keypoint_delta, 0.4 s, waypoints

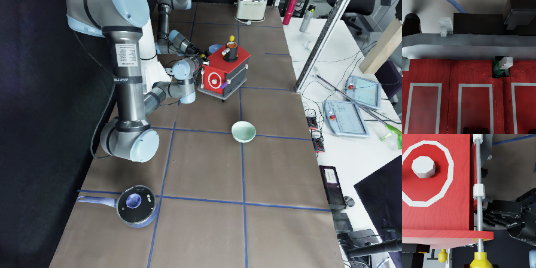R 14 737 1026, 32 40 86, -94 0 35, 28. L 62 866 1133, 76 26 -60, 62 0 78, 17. Camera 1024, 1 82 57, 100 -1 0

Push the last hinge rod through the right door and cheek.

R500507501474499510526499490 L500500500489500486510500513
